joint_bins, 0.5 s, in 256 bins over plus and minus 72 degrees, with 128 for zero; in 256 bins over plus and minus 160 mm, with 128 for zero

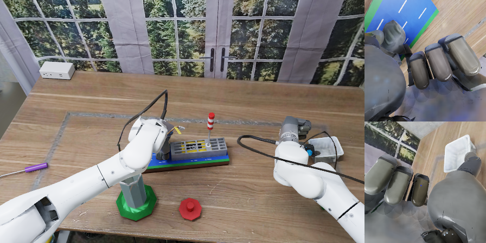R joints -42 -55 -30 -110 -106 20 55, 585 -436 135, 23 -94 -26, -97 -24 0, 88, tips -71 -114 231, -73 -219 231, -27 -144 133, -6 -146 124, 10 -148 125. L joints 14 26 63 -96 64 35 -59, 578 53 53, -17 21 -96, 98 16 -13, 36, tips -64 142 224, -65 190 224, -29 150 123, -9 152 120, 9 156 115. Camera 20 -27 878, 65 1 -76, 2 -100 0

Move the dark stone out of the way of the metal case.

114 137 140 125 135 100 140 204 130 123 129 130 133 129 128 128 128 128 128 128 128 128 128 123 130 126 127 125 125 123 0 128 128 128 128 128 128 128 128 128 128 128 128 128 128 128
